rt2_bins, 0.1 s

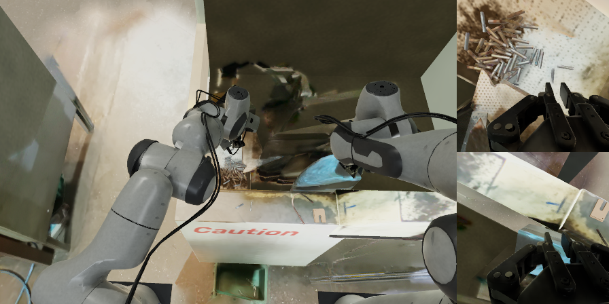R 413 -333 367, -20 -13 -97, -47 88 -2, 21. L 656 56 66, -4 5 -100, 85 52 -1, 18. Camera -6 34 1321, 44 3 -90, 5 -100 -1

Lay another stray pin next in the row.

0 128 128 128 128 128 128 192 127 130 123 129 128 128 201
